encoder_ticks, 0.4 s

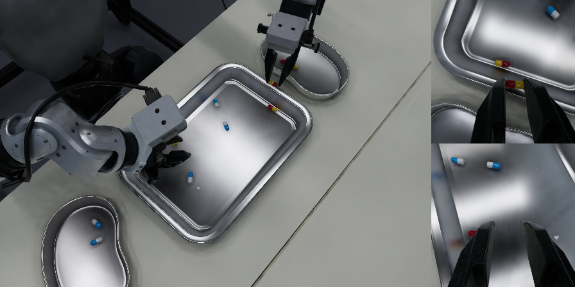R joints -45 -40 31 -19 29 64 37, 284 -25 48, 25 67 -70, 93 -37 -2, 27. L joints -54 66 -45 17 -28 22 -66, 322 173 52, 19 -57 -80, -95 -30 -2, 16. Camera 483 -172 549, -29 33 -90, 77 64 -1
1536,1594,2401,1837,2375,2782,2473,27,1434,2802,1542,2245,1724,2294,1300,16

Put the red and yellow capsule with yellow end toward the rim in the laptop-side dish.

1484,1719,2444,1881,2353,2846,2394,28,1447,2817,1565,2363,1705,2289,1297,9
